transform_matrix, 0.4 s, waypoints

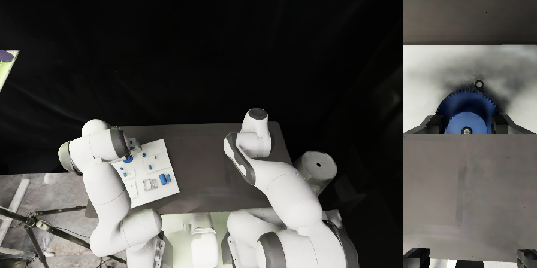R 331 -251 311, 1 -1 -100, 2 -100 1, 78. L 492 400 27, 1 0 -100, 28 -96 0, 42. Camera -178 -7 1208, 57 -4 -82, -6 -100 1
right matrix: 1.000 0.019 0.009 0.331 0.019 -1.000 -0.006 -0.251 0.009 0.006 -1.000 0.311; gripper: 0.078
left matrix: 0.961 0.278 0.007 0.492 0.278 -0.961 0.004 0.400 0.008 -0.002 -1.000 0.027; gripper: 0.042

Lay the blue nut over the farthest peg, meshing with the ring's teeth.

left matrix: 0.960 0.279 0.000 0.497 0.279 -0.960 0.000 0.363 0.000 0.000 -1.000 0.061; gripper: 0.043
